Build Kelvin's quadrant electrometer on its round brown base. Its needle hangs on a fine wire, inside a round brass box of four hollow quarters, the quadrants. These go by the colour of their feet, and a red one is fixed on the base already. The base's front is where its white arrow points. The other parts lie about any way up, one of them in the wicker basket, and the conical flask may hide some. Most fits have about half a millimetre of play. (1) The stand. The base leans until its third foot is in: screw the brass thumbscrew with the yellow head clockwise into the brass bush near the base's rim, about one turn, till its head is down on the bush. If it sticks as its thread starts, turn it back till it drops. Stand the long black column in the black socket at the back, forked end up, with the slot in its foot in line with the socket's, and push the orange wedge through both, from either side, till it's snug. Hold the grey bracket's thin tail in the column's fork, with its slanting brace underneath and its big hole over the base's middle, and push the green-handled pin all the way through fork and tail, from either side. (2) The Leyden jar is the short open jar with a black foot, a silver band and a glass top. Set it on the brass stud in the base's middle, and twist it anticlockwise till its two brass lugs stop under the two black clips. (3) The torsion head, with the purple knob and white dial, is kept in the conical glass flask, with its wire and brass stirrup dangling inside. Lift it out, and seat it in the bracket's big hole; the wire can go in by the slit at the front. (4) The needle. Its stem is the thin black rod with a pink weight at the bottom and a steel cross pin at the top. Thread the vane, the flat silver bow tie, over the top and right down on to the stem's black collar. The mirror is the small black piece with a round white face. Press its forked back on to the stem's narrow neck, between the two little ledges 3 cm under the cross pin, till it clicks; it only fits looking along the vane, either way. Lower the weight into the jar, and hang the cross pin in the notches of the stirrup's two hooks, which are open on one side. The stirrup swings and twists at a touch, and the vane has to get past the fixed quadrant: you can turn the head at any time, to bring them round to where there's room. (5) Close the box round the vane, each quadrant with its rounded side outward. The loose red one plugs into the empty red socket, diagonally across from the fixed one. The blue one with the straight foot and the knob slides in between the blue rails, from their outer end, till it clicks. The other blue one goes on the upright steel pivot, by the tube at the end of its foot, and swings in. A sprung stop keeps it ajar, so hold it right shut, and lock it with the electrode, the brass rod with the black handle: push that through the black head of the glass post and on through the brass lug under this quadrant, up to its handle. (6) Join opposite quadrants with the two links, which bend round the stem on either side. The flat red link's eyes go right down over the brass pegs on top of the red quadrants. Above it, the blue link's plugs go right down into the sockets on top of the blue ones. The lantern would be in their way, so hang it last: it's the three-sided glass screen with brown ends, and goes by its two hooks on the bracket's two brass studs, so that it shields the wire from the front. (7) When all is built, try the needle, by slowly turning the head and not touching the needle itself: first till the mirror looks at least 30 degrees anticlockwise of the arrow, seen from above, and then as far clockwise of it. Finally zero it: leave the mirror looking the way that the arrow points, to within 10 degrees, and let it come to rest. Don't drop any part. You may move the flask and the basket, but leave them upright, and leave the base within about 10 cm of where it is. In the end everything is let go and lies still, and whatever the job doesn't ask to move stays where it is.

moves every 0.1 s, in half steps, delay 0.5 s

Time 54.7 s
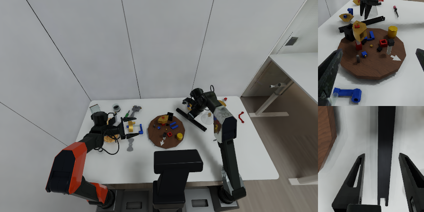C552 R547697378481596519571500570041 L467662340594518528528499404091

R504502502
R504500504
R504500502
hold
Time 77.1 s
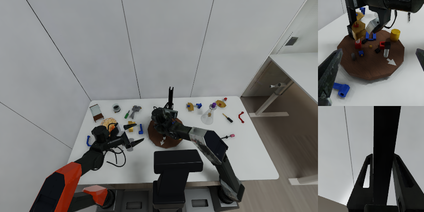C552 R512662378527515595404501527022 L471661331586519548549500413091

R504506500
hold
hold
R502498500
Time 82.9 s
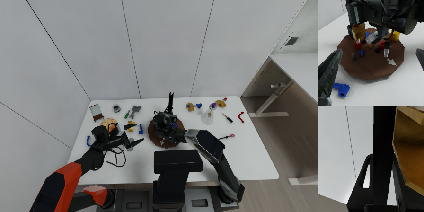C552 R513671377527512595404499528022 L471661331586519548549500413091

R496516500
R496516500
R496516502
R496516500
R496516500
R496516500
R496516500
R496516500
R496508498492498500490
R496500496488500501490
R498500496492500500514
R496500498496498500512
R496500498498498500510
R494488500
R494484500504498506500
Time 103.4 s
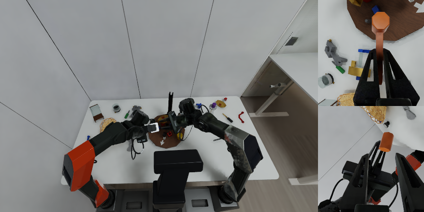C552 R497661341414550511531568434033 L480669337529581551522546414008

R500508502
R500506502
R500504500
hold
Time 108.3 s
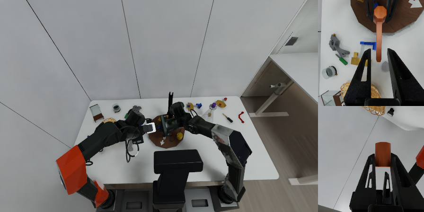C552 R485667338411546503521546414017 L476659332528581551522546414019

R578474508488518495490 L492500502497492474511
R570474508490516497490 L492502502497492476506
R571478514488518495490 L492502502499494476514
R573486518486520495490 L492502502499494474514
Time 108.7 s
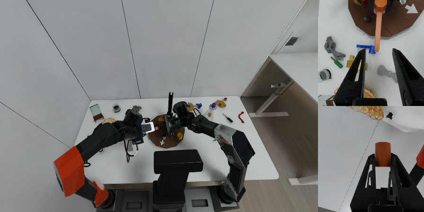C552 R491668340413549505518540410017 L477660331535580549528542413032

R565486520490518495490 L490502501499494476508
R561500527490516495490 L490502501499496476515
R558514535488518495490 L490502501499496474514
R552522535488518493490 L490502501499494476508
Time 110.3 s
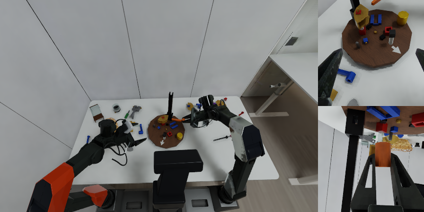C552 R531681360427566520481509402017 L473661332576541551553508415091

R499518516496504498490 L494502502505502488500
R497518516 L494504504503502490500
R497518514496504498490 L494508502501502490500
R495516514 L494506504503502490500
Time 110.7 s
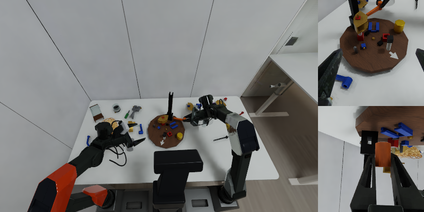C552 R534687365430568521476505403017 L472661332580533550552503415091

R495514512496502500490 L496506502502502492500
R495514512 L496506502500502492500
R496510506 L496504502
R498506502 L498504502
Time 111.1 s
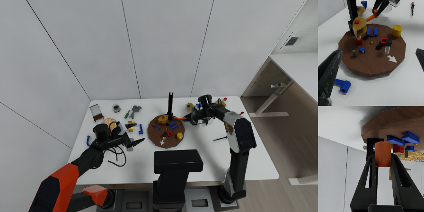C552 R534691368432570521473503404017 L472661332584525549551501414091

L498502502
hold
hold
hold
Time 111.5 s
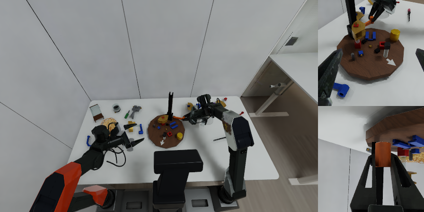C552 R534693370432570521472502404017 L471661332586519548549499413091

hold
hold
hold
R498500500498502498490
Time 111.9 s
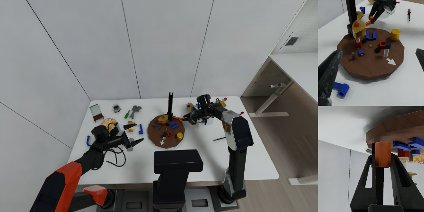C552 R534693371432571521472501404017 L471662332586519548549498413091

R496500500496502496490
R490500501
R484502503
R488504501
R488504501
R482502503
R482502503
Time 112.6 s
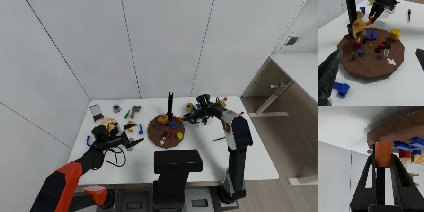C552 R534693371433572521470500405017 L471662332586519548549498413091

R482502501
R482502501
R482500501
R482500501
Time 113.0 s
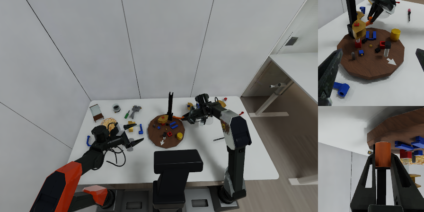C552 R533694371435573521469500405017 L471662332586519548549498413091

R484500501
R482500501
R482500501
R482500501
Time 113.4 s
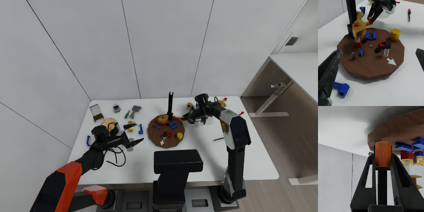C552 R533694372435573521469499405017 L471662332586519548549498413091

R482500501
R482500501
R482500501
R482500501
R482500501
R492498498504496502490
R500498494504496502490
R502498494504496502490
R508496492
R514494495
R518494495
R514496497
R502496500
R492496502
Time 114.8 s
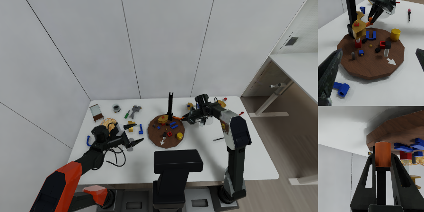C552 R533694371434573521469499405017 L471662332586519548549498413091

R490498503
R494500502
R496502500
hold
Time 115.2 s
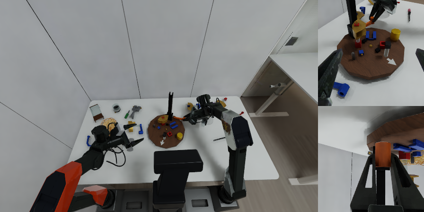C552 R535694371434572521469500405017 L471662332586519548549498413091

hold
hold
R498500496
R498500496
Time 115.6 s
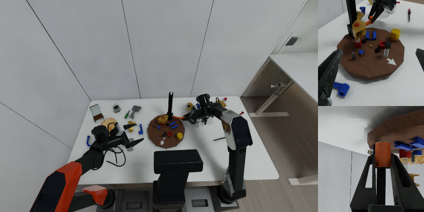C552 R534693371434572521470500405017 L471662332586519548549498413091

R498500496
hold
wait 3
R500496498
R494496502
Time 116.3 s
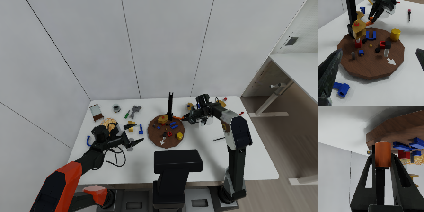C552 R533694371434572521470500404017 L471662332586519548549498413091

R488498503
R488500503
R488502503
R488504507
R490504505
R494504504
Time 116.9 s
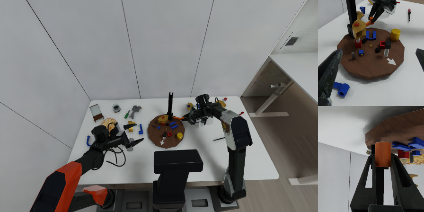C552 R533693371434572521471501404017 L471662332586519548549498413091

hold
hold
hold
R488502505
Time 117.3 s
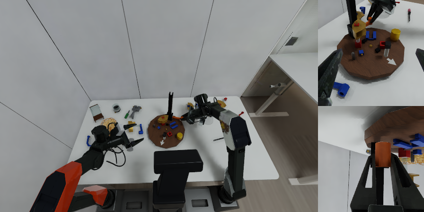C552 R531693371434572521471501404017 L471662332586519548549498413091

R480504507
R484504505
R486504505
R486502505
R484502505
R488502505
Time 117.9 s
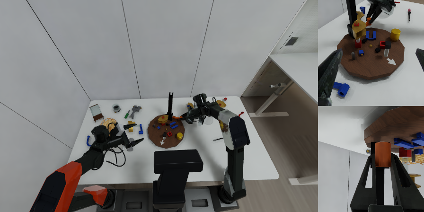C552 R529693372434572521471500404017 L471662332586519548549498413091

R488502505
R486502505
R486502505
R492502504
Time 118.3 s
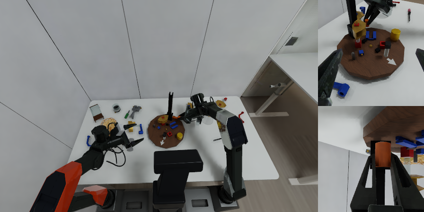C552 R526694372434572521471501404017 L471662332586519548549498413091

R496502502
hold
hold
hold
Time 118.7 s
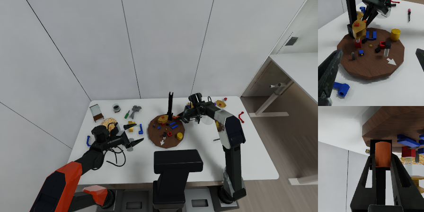C552 R524694373434572521471500404017 L471662332586519548549498413091

hold
R500500500500500500514
R502500500500500500512
R506494498500500500509
R510490495
R520476493502498502500
R528464494
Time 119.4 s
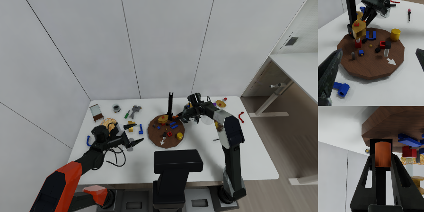C552 R523694373434572521471501404018 L471662332586519548549498413091

R524470499
R512480503
R504490500
R504494498
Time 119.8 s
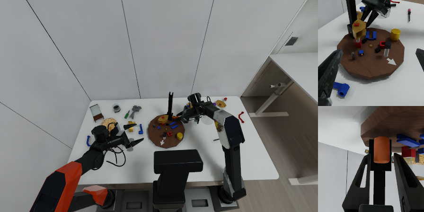C552 R523694373434572520471500404028 L471662332586519548549498413091

R504494498
R504496500
hold
hold
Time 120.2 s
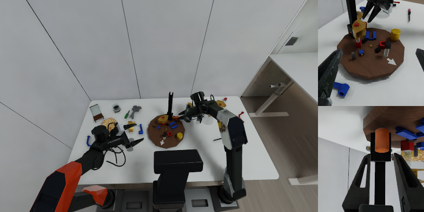C552 R526690372434572521470500405028 L471662332586519548549498413091

hold
hold
R510518495500500500472
R523534491498500498472
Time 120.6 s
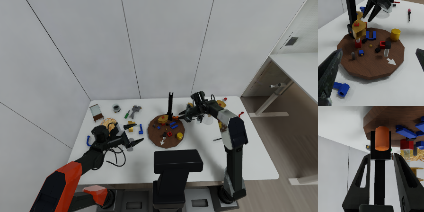C552 R527689372433572521471501404028 L471662332586519548549498413091

R521528491498500498486
R502524500
R488522505500502500500
R486524501
R482518501
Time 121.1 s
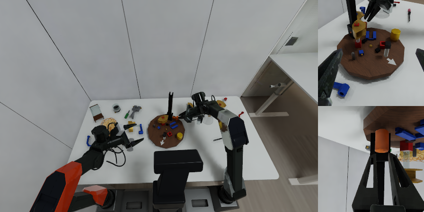C552 R528691372433572521471501404008 L471662332586519548549498413091

R480512503
R484508503
R484506503
R484506503
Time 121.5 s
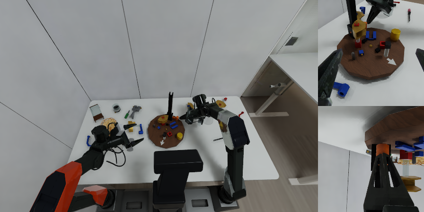C552 R529695372433571521471502404000 L471662332586519548549498413091

R484506503
R482506501
R482506503
R480506501
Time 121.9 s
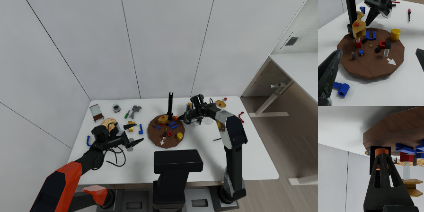C552 R526696373433572521472501404000 L471662332586519548549498413091

R482504501
R482502499
R482502499
R482502499
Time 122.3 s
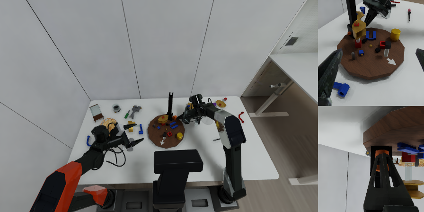C552 R525696373434572521471501404000 L471662332586519548549498413091

R482502499
R482502499
R484500499
R484500499
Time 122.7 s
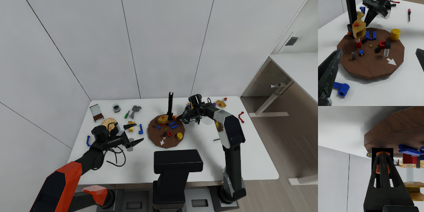C552 R525697373435573521470501405000 L471662332586519548549498413091

R484500499
R484500499
R484500499
R484500499
R484500499
R496500496
R511500491
R521498489
R533498488
R547476491
R553458491502502500500
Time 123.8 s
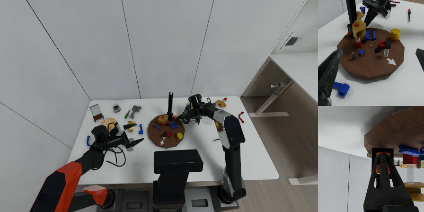C552 R525697374435573521470501405000 L471662332586519548549498413091

R538464496
R520478503
R508492500
R506498500
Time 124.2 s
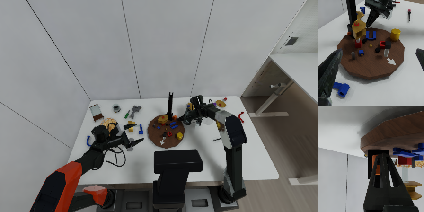C552 R528697371434572519472499404000 L471662332586519548549498413091

R506500500
R506500500
R504500500
hold
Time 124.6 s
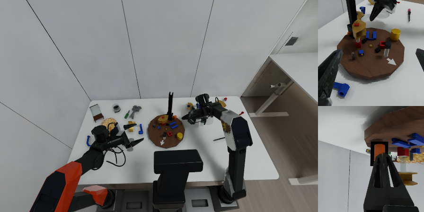C552 R533692370434572521471500404000 L471662332586519548549498413091

hold
hold
L491488526492488506500
L479476551483478509500
L484472541492484506500
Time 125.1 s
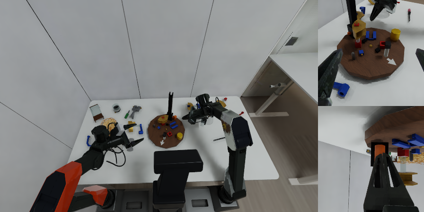C552 R533692370434572521471500404000 L471662332586519548549498413091

L482480543490484505500
L475490553479476509500
L472504563481474513482
L475524561485476513482
L481530545487482509489
L482536541487484509479
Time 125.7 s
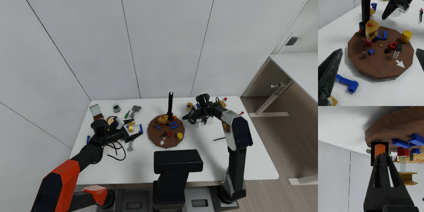C552 R533692370434572521471500404000 L468659339579527555558494419091

L477542547485482511480
L480542543485482511490
L480544543485482511482
L479544547487480511483
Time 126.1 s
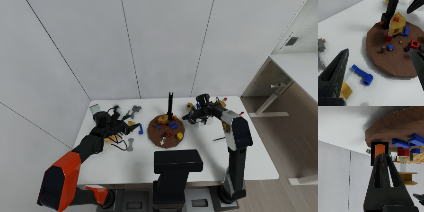C552 R533692370434572521471500404000 L463660349567539563571491430075

L484542543487484509491
L484544541485484509489
L477546547485480511490
L482542543487482511494
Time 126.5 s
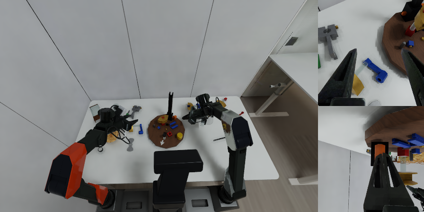C552 R533692370434572521471500404000 L458669359555550567580491441051

L484544543487484511500
L483546547485482513500
L486540541487484509500
L490538535490488507500
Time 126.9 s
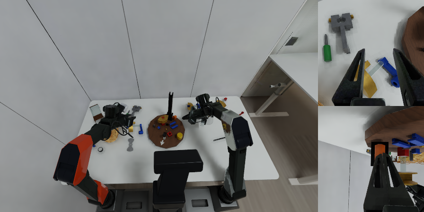C552 R533692370434572521471500404000 L454678367541560569588493453032

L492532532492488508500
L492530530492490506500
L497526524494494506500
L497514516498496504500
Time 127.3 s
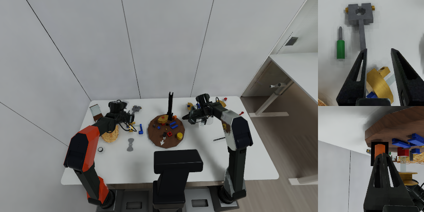C552 R533692370434572521471500404000 L449687376527569567594497466029

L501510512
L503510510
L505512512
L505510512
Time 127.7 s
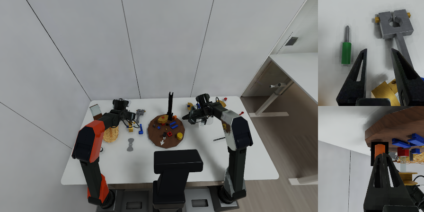C552 R533692370434572521471500404000 L447692382519573565596499473029

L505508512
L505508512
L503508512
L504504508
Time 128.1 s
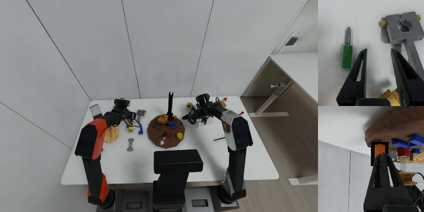C552 R533692370434572521471500404000 L447696384517575564597500475029

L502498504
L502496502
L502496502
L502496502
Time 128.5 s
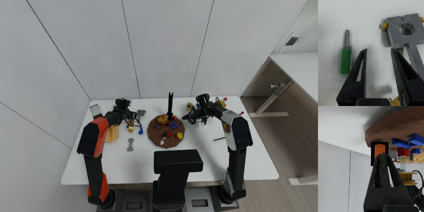C552 R533692370434572521471500404000 L447698386517575564597500475029

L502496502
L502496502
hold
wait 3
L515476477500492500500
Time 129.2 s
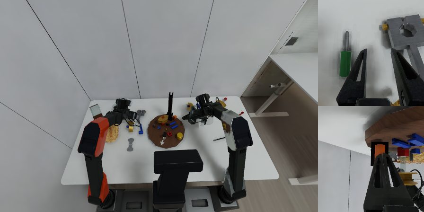C552 R533692370434572521471501404000 L448698387517575564597500475029

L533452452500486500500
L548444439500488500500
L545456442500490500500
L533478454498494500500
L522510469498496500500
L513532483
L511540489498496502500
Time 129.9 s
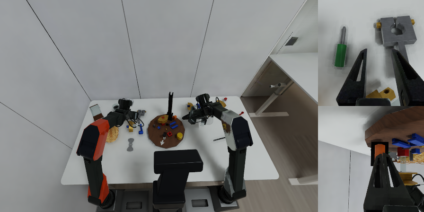C552 R533692370434572521471501404000 L451692382512574566598500483029

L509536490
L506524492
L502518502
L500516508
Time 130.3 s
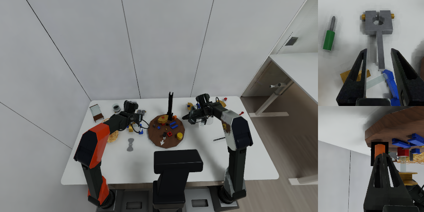C552 R533692370434572521471501404000 L457689375509573567599499488029

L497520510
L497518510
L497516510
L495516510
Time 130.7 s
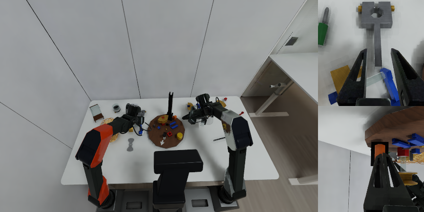C552 R533692370434572521471501404000 L459694374507574567599500490029

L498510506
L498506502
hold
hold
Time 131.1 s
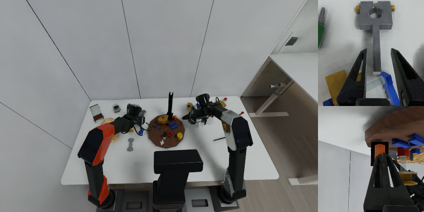C552 R533692370434572521471501404000 L459696376507574567599500490029

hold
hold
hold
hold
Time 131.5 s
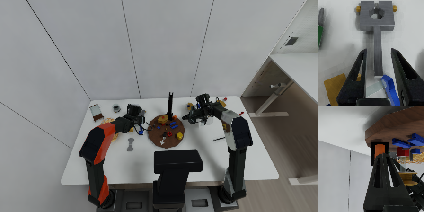C552 R533692370434572521471501404000 L459698377507574567599500490029

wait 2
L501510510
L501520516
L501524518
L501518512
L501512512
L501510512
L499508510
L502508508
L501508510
